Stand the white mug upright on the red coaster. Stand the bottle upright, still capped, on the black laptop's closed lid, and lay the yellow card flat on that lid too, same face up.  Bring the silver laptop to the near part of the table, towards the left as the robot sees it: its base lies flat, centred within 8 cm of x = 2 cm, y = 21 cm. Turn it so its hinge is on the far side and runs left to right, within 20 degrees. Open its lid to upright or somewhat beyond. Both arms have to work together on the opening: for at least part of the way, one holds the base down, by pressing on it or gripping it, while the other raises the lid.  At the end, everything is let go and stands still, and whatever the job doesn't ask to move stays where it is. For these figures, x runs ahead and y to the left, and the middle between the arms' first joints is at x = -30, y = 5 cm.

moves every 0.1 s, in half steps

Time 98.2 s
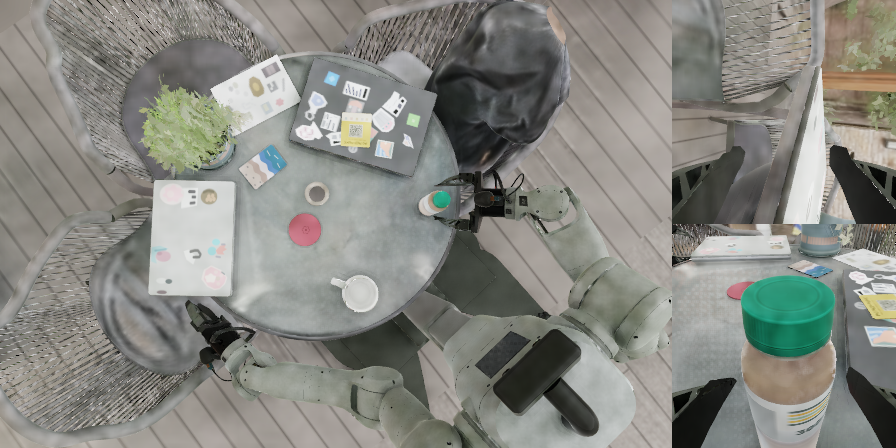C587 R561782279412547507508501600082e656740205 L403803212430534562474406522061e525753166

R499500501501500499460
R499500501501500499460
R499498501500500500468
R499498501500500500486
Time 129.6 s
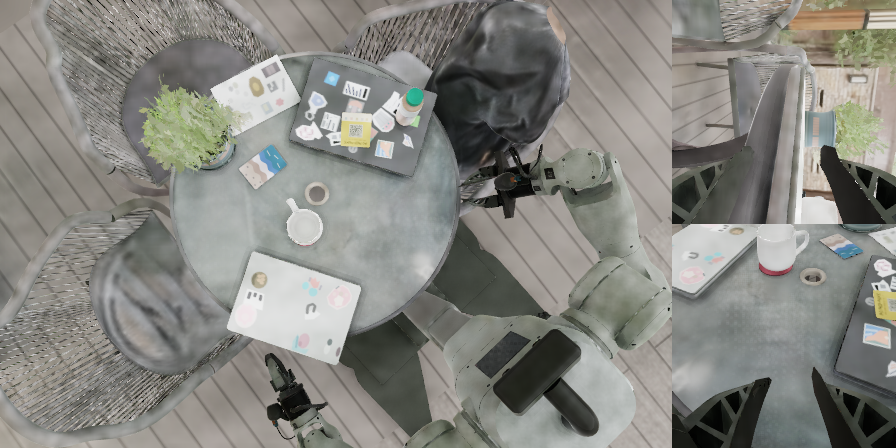C587 R572763282427567490486500599035e661740224 L452804179451518585491402516049e541737112

L390492547496538501500e353516547
L394488546499532501500
L417490546499526501500
L431488550499518501500
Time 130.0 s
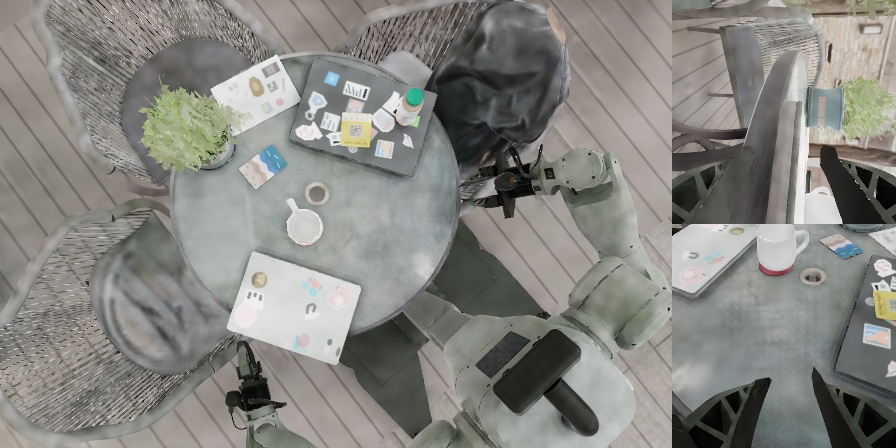C587 R572763282427567490486500599035e661740224 L437804187470520593494402519049e516739122

L456490556499510501500
L471488559
L488496551
L495498547
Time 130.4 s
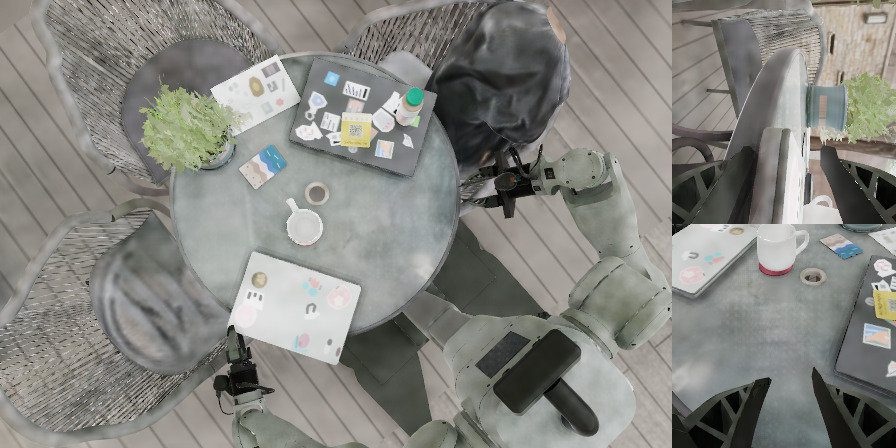C587 R572763282427567490486500599035e661740224 L431803197474521594495402521049e509739129

L497496528
L500496511e493496501
Le493494498
hold
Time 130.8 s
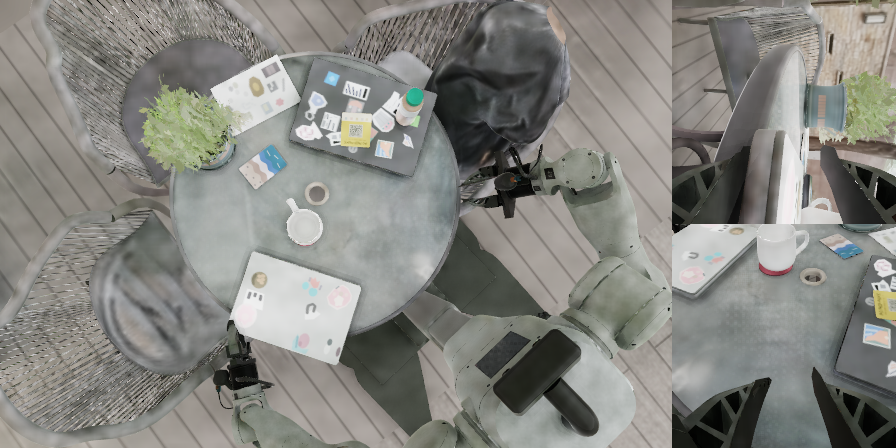C587 R572763282427567490486500599035e661740224 L430803200474521594495402520049e509739130

hold
hold
L499498499500500500460
L499498499500500500460
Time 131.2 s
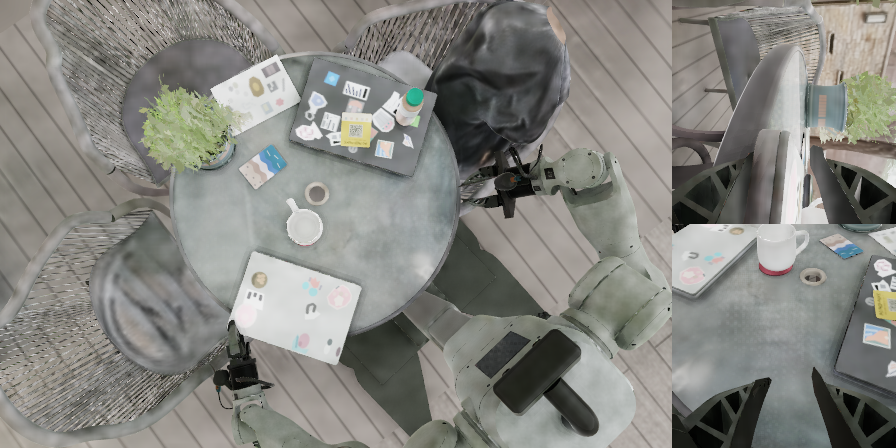C587 R572763282427567490486500599035e661740224 L431803200474521594495402520035e509739130

L499498501500500500473
L497496503501500501485
L499496501501500501485
L499496501503500500485
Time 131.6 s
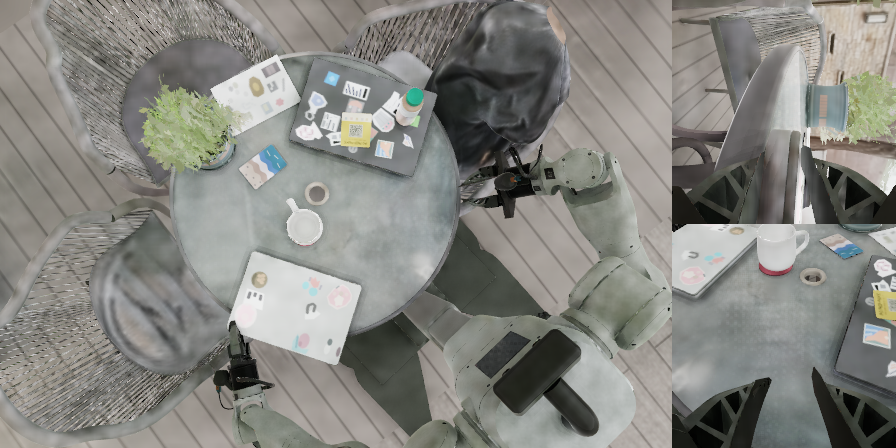C587 R572763282427567490486500599035e661740224 L431804200474521594495402520023e509739130

L504496496506498500490
L509496489508494503490
L513500482511492503490
L519502479513490502490
